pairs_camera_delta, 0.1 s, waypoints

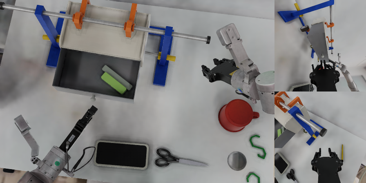R 214 -74 1015, -35 -31 88, 87 -47 18, 34. L -124 53 981, 56 -78 29, 17 -23 -96, 6. Camera 1100, 0 -26 -97

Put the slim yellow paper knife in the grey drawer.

R: position x=+78 y=-4 z=+55 rotation rx=+0.2 ry=+0.9 rz=+4.0 grip=-1 | L: position x=+0 y=-1 z=+0 rotation rx=+0.2 ry=+0.1 rz=+0.8 grip=-1
